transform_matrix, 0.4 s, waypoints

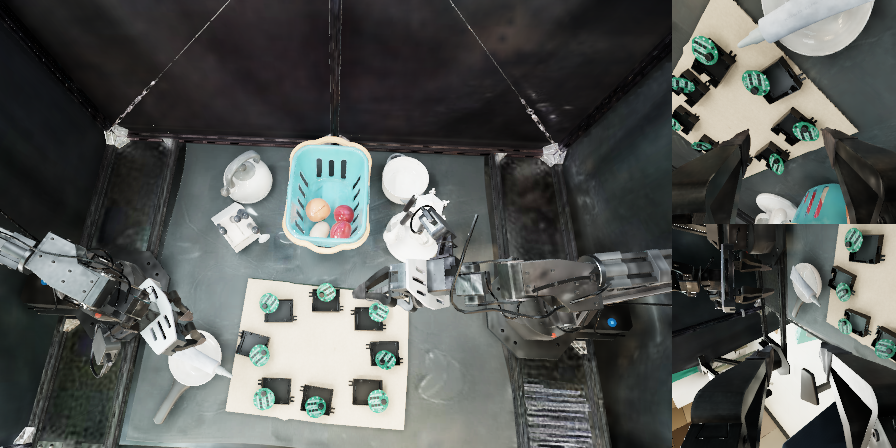R -35 -68 336, 0 82 -57, 0 -57 -82, 33. L -82 242 170, -15 -37 -92, 72 59 -36, 51. Camera -149 -20 959, 34 1 -94, 4 -100 1
right matrix: 1.000 -0.003 0.003 -0.035 -0.004 -0.572 0.820 -0.068 -0.001 -0.820 -0.572 0.336; gripper: 0.033
left matrix: -0.678 0.719 -0.154 -0.082 0.714 0.593 -0.373 0.242 -0.177 -0.362 -0.915 0.170; gripper: 0.051

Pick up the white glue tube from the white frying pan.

right matrix: 1.000 -0.003 0.002 -0.035 -0.003 -0.572 0.820 -0.068 -0.001 -0.820 -0.572 0.336; gripper: 0.032
left matrix: -0.283 0.954 -0.104 -0.102 0.947 0.260 -0.188 0.254 -0.153 -0.152 -0.977 0.151; gripper: 0.050
